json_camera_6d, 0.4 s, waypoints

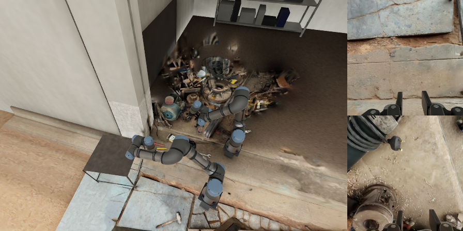R 171 33 1959, -21 47 86, -66 57 -48, 39. L -185 415 1686, 9 67 74, -93 -21 30, 29. Camera 1882, 0 -65 -76
{"right": {"position": [0.171, 0.033, 1.959], "rotation": [0.720, 0.666, -0.196, -0.663, 0.575, -0.479], "gripper": 0.039}, "left": {"position": [-0.185, 0.415, 1.686], "rotation": [-0.358, 0.714, -0.601, -0.930, -0.212, 0.301], "gripper": 0.029}}

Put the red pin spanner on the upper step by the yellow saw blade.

{"done": true}
